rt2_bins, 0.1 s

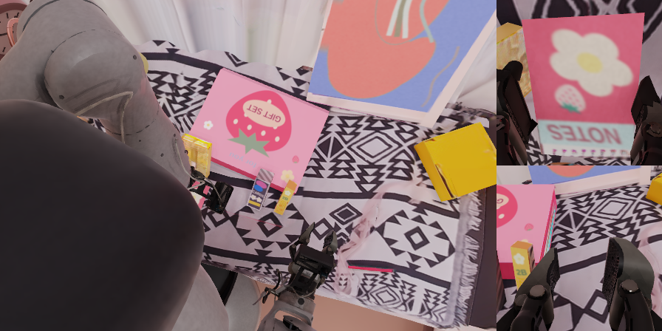R 297 -221 185, 97 14 -18, 14 -99 0, 37. L 214 100 80, 0 -4 -100, -99 -15 0, 82. Camera 182 -94 1009, 18 10 -98, 52 -86 1

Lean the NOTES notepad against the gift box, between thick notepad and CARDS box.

0 128 128 128 128 128 128 175 132 125 129 135 128 113 169
